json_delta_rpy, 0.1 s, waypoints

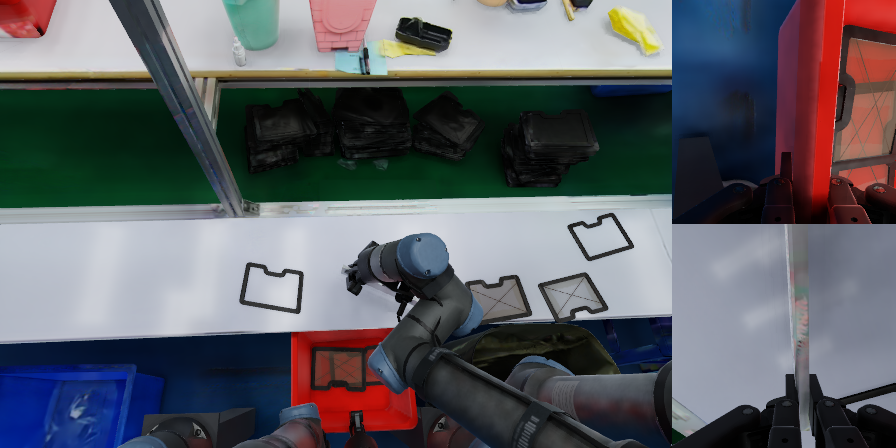R 383 -73 81, 17 32 -93, -88 48 0, 8. L 50 -81 -84, 42 3 -91, 90 6 42, 15. Camera 146 5 941, 38 -5 -92, -2 -100 4

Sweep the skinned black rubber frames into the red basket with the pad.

{"right": {"position": {"x": 76.5, "y": -181.5, "z": 0.0}, "rotation": {"roll": 0.2, "pitch": 0.1, "yaw": -24.1}, "grip": 0.00}, "left": {"position": {"x": 0.4, "y": 0.2, "z": -0.5}, "rotation": {"roll": 0.0, "pitch": 0.0, "yaw": 0.1}, "grip": 0.00}}
